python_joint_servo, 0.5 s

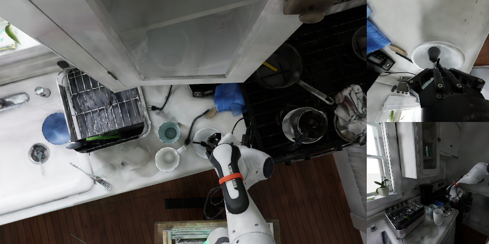R joints -21 -2 12 -149 67 143 -141, 468 2 43, 32 50 -81, -93 32 -17, 7. Camera 499 82 1164, 7 -1 -100, -18 -98 -1
arm.servo_j([-0.370, -0.029, 0.202, -2.597, 1.164, 2.501, -2.455])
arm.gripper.move(0.007)

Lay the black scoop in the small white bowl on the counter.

arm.servo_j([-0.368, -0.029, 0.199, -2.597, 1.164, 2.501, -2.455])
arm.gripper.move(0.024)
